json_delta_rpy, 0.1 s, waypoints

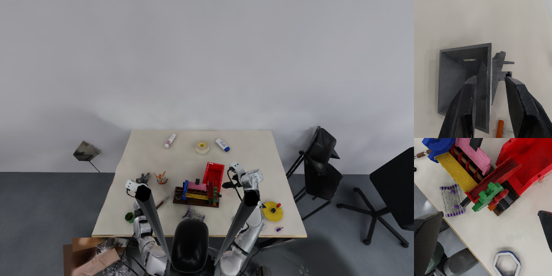R 348 -142 263, 17 60 -78, 68 -64 -35, 82. L 420 390 72, 74 40 -54, 67 -43 60, 25. Camera -49 -47 1061, 65 3 -76, 6 -100 1

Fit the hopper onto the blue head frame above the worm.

{"right": {"position": {"x": -0.3, "y": -0.3, "z": -0.2}, "rotation": {"roll": 0.1, "pitch": 0.1, "yaw": 0.4}}, "left": {"position": {"x": 7.4, "y": 3.2, "z": -11.0}, "rotation": {"roll": 0.1, "pitch": 1.0, "yaw": -0.4}, "grip": 0.32}}
